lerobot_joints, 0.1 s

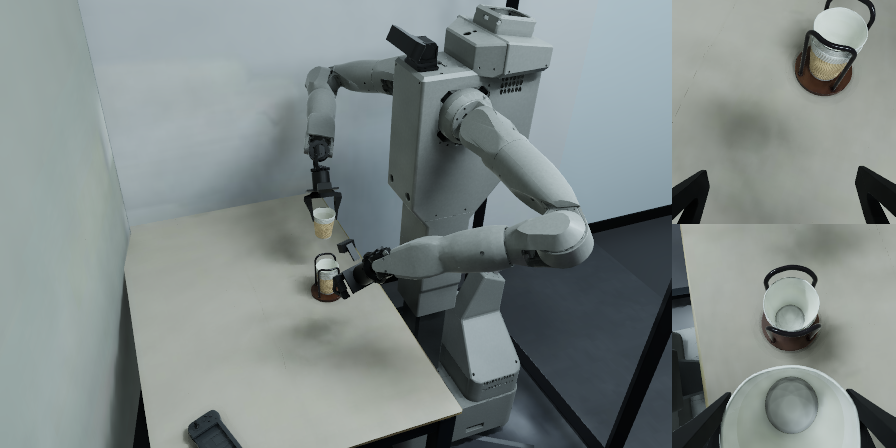R joints -54 -63 82 132 -52 -48 13, 365 -60 221, 11 56 -82, 98 -22 -2, 70. L joints 36 85 -67 -123 45 19 29, 405 242 196, 21 -63 -75, -95 -32 0, 89. Camera 909 1486 1315, -29 -77 -56, -94 35 0
{"right_j1.pos": -54.3, "right_j2.pos": -63.2, "right_j3.pos": 81.9, "right_j4.pos": 131.9, "right_j5.pos": -51.6, "right_j6.pos": -48.0, "right_j7.pos": 13.3, "right_grip.pos": 78, "left_j1.pos": 36.0, "left_j2.pos": 85.4, "left_j3.pos": -67.3, "left_j4.pos": -122.7, "left_j5.pos": 45.1, "left_j6.pos": 19.4, "left_j7.pos": 28.8, "left_grip.pos": 98}

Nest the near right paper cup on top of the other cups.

{"right_j1.pos": -54.3, "right_j2.pos": -63.2, "right_j3.pos": 81.9, "right_j4.pos": 131.8, "right_j5.pos": -51.5, "right_j6.pos": -48.0, "right_j7.pos": 13.3, "right_grip.pos": 75, "left_j1.pos": 36.0, "left_j2.pos": 85.5, "left_j3.pos": -67.2, "left_j4.pos": -122.7, "left_j5.pos": 45.1, "left_j6.pos": 19.3, "left_j7.pos": 28.8, "left_grip.pos": 100}
